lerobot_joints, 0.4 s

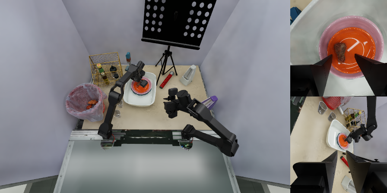R joints 46 46 56 -48 0 -61, 179 -120 263, 55 57 -61, 72 6 69, 21. L joints -27 139 128 -67 0 13, 464 71 69, 19 -9 -98, -63 -77 -5, 59. Camera -166 13 950, 48 0 -88, 0 -100 0
{"right_j1.pos": 46.2, "right_j2.pos": 45.8, "right_j3.pos": 56.0, "right_j4.pos": -47.9, "right_j5.pos": -0.1, "right_j6.pos": -61.4, "right_grip.pos": 25, "left_j1.pos": -26.8, "left_j2.pos": 138.7, "left_j3.pos": 127.7, "left_j4.pos": -67.0, "left_j5.pos": -0.5, "left_j6.pos": 12.7, "left_grip.pos": 68}

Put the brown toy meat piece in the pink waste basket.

{"right_j1.pos": 46.2, "right_j2.pos": 45.8, "right_j3.pos": 56.0, "right_j4.pos": -47.9, "right_j5.pos": -0.1, "right_j6.pos": -61.4, "right_grip.pos": 25, "left_j1.pos": -26.9, "left_j2.pos": 140.7, "left_j3.pos": 126.3, "left_j4.pos": -63.5, "left_j5.pos": -0.6, "left_j6.pos": 13.0, "left_grip.pos": 68}
